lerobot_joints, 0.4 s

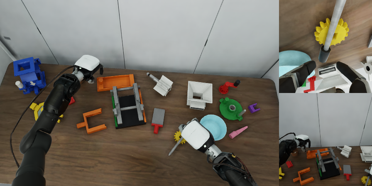R joints -12 -59 34 -19 -76 -4 -1, 402 -246 62, 58 -14 -80, 42 90 15, 37, tips -6 128 181, -7 183 178, -16 123 108, -30 128 112, -51 130 118. L joints -53 28 -27 30 47 2 -35, 619 184 81, -8 -16 -98, 86 -52 2, 40, tips 49 131 169, 45 189 164, 39 129 100, 54 131 101, 76 130 103. Camera 102 -56 1005, 44 4 -90, 8 -100 0
{"right_j1.pos": -12.0, "right_j2.pos": -59.0, "right_j3.pos": 33.6, "right_j4.pos": -19.1, "right_j5.pos": -75.6, "right_j6.pos": -4.0, "right_j7.pos": -1.0, "right_grip.pos": 38, "right_thumb_x.pos": -5.6, "right_thumb_y.pos": 128.0, "right_thumb_z.pos": 181.5, "right_index_x.pos": -6.7, "right_index_y.pos": 182.6, "right_index_z.pos": 177.7, "right_middle_x.pos": -16.2, "right_middle_y.pos": 122.9, "right_middle_z.pos": 108.4, "right_ring_x.pos": -29.8, "right_ring_y.pos": 128.3, "right_ring_z.pos": 112.1, "right_little_x.pos": -51.0, "right_little_y.pos": 129.9, "right_little_z.pos": 118.1, "left_j1.pos": -52.5, "left_j2.pos": 27.6, "left_j3.pos": -26.5, "left_j4.pos": 30.1, "left_j5.pos": 47.3, "left_j6.pos": 1.5, "left_j7.pos": -35.2, "left_grip.pos": 41, "left_thumb_x.pos": 49.0, "left_thumb_y.pos": 130.5, "left_thumb_z.pos": 169.1, "left_index_x.pos": 45.4, "left_index_y.pos": 189.3, "left_index_z.pos": 164.3, "left_middle_x.pos": 39.4, "left_middle_y.pos": 128.6, "left_middle_z.pos": 100.3, "left_ring_x.pos": 54.3, "left_ring_y.pos": 130.8, "left_ring_z.pos": 101.3, "left_little_x.pos": 76.0, "left_little_y.pos": 130.2, "left_little_z.pos": 103.0}

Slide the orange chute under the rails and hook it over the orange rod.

{"right_j1.pos": -12.0, "right_j2.pos": -59.0, "right_j3.pos": 33.6, "right_j4.pos": -19.1, "right_j5.pos": -75.6, "right_j6.pos": -4.0, "right_j7.pos": -1.0, "right_grip.pos": 45, "right_thumb_x.pos": -5.4, "right_thumb_y.pos": 128.4, "right_thumb_z.pos": 181.4, "right_index_x.pos": -6.6, "right_index_y.pos": 182.0, "right_index_z.pos": 177.6, "right_middle_x.pos": -16.2, "right_middle_y.pos": 122.9, "right_middle_z.pos": 108.4, "right_ring_x.pos": -29.8, "right_ring_y.pos": 128.3, "right_ring_z.pos": 112.1, "right_little_x.pos": -51.0, "right_little_y.pos": 129.9, "right_little_z.pos": 118.1, "left_j1.pos": -51.9, "left_j2.pos": 26.3, "left_j3.pos": -26.9, "left_j4.pos": 31.8, "left_j5.pos": 48.4, "left_j6.pos": 1.5, "left_j7.pos": -33.1, "left_grip.pos": 38, "left_thumb_x.pos": 49.0, "left_thumb_y.pos": 130.4, "left_thumb_z.pos": 169.1, "left_index_x.pos": 45.4, "left_index_y.pos": 189.4, "left_index_z.pos": 164.3, "left_middle_x.pos": 39.4, "left_middle_y.pos": 128.6, "left_middle_z.pos": 100.3, "left_ring_x.pos": 54.3, "left_ring_y.pos": 130.8, "left_ring_z.pos": 101.3, "left_little_x.pos": 76.0, "left_little_y.pos": 130.2, "left_little_z.pos": 103.0}
